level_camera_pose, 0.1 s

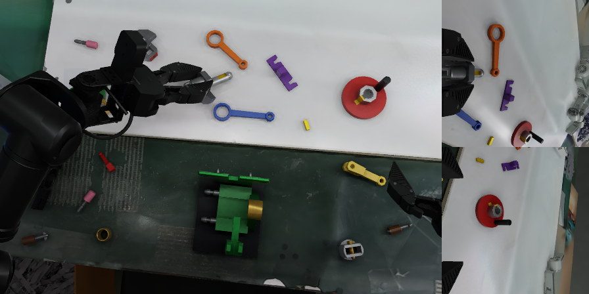R 358 777 133, -16 60 78, 98 0 20, 108. L -40 833 294, 71 62 35, 59 -24 -77, 34. Camera 893, 0 98 19, 100 0 0
R589694283484560578598500520108 L490708323571562535559476423034

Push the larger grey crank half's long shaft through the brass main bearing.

L490703323571562535559476423000
